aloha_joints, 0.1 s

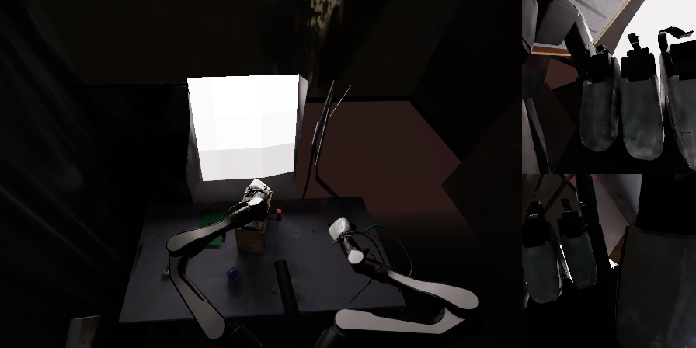R joints -33 -19 26 -98 -32 9, 376 -310 200, 20 -34 -92, -95 -30 -9, 65, tips 14 115 76, 16 25 82, 19 75 9, 38 72 0, 53 70 -9. L joints -7 -83 63 54 63 27, 508 97 250, 0 -1 -100, 98 -19 0, 19, tips 29 -96 68, 29 -51 70, 21 -77 4, 37 -74 -6, 52 -73 -17. Camera -126 69 1165, 67 -1 -74, 0 -100 1
[-0.126, -1.449, 1.104, 0.951, 1.092, 0.479, 0.20, 0.029, -0.096, 0.068, 0.029, -0.051, 0.070, 0.021, -0.077, 0.004, 0.037, -0.074, -0.006, 0.052, -0.073, -0.017, -0.581, -0.338, 0.452, -1.718, -0.559, 0.156, 0.68, 0.014, 0.115, 0.076, 0.016, 0.025, 0.082, 0.019, 0.075, 0.009, 0.038, 0.072, 0.000, 0.053, 0.070, -0.009]

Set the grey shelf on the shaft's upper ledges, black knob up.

[-0.112, -1.471, 1.136, 0.954, 1.081, 0.480, 0.00, 0.029, -0.096, 0.068, 0.029, -0.051, 0.070, 0.021, -0.077, 0.004, 0.037, -0.074, -0.006, 0.052, -0.073, -0.017, -0.581, -0.338, 0.452, -1.719, -0.559, 0.156, 0.65, 0.014, 0.115, 0.076, 0.016, 0.025, 0.082, 0.019, 0.075, 0.009, 0.038, 0.072, 0.000, 0.053, 0.070, -0.009]
